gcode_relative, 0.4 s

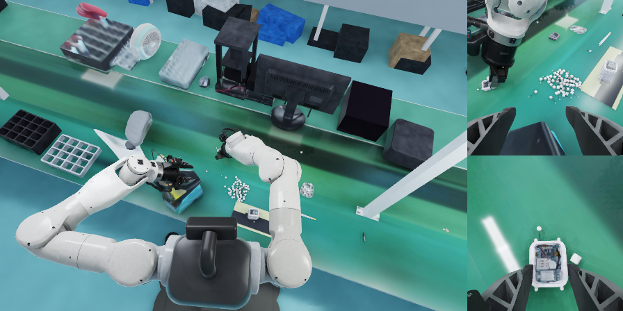R 585 -8 14, 36 30 -88, 63 -77 0, 34. L 379 116 202, 27 -71 -65, -94 -35 0, 51. Camera -109 -44 1219, 49 -1 -87, 1 -100 2

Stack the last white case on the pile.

T1 G91 G1 X0.3 Y-0.3 Z3.9 A0.0 B-0.1 C-0.3 S0.0
T2 G91 G1 X0.0 Y0.0 Z0.0 A0.0 B0.0 C0.0 S52.4
